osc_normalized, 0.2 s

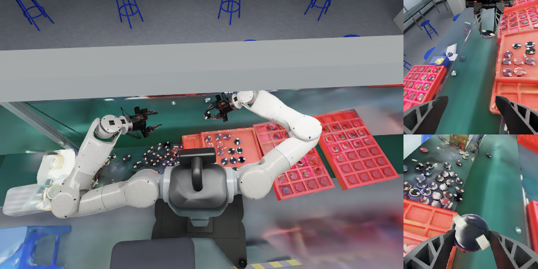R 422 -77 298, 2 75 -66, 92 24 31, 39. L 358 192 375, 44 -69 -57, -89 -29 -34, 57. Camera -195 0 1253, 46 -3 -89, -6 -100 0

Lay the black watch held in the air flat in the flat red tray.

[-0.208, -0.472, -0.324, -0.025, 0.076, 0.006, 1.00, 0.000, 0.000, 0.000, 0.000, 0.000, 0.000, -0.40]
